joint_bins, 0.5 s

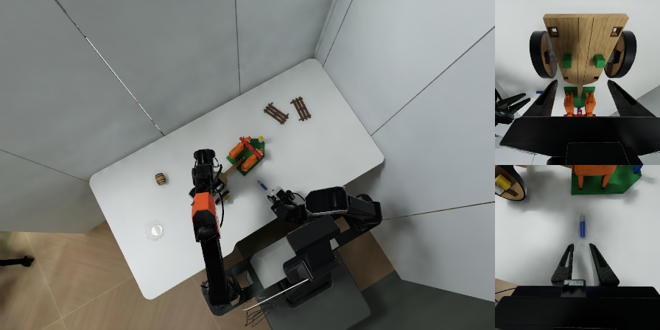R joints 64 127 -26 -55 -37 30, 246 -35 33, 73 24 -64, 31 -95 0, 25. L joints -21 134 -113 61 -3 -129, 399 154 96, 3 -9 -100, 96 30 0, 85. Camera 119 148 1462, 20 -10 -98, -46 -89 0

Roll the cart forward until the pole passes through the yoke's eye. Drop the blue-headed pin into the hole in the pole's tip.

118 137 123 118 135 120 69 127 133 135 119 129 127 243
